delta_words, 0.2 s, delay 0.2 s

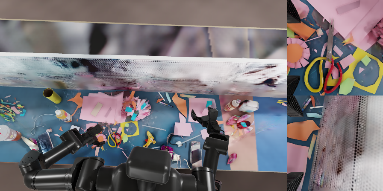R 403 1270 364, -14 59 80, 98 0 17, 105. L -303 1424 195, 28 93 22, 59 1 -81, 101. Camera 1489, 1 94 34, 100 -1 0

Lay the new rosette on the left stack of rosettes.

L right 1 down 24 near 14 cw 1 close 1
